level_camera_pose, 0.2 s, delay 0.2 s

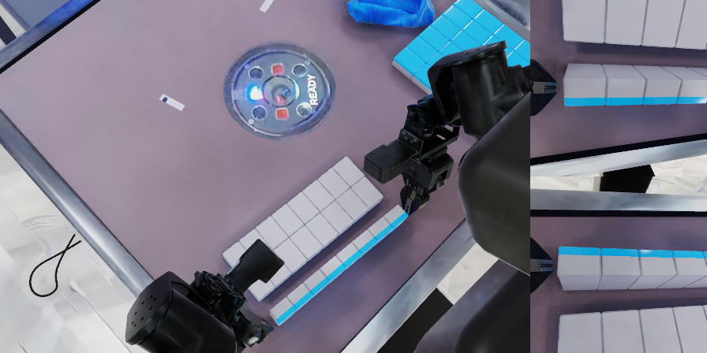R 265 941 285, 0 87 -49, -58 39 71, 0. L -4 940 68, 47 88 -9, 58 -39 -71, 0. Camera 972, 0 94 34, 100 0 0
R566735321500587451442539571000 L499735267547588491558461429000

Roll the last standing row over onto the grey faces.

R565736323515572433452565559000 L498736268563572472548435441000
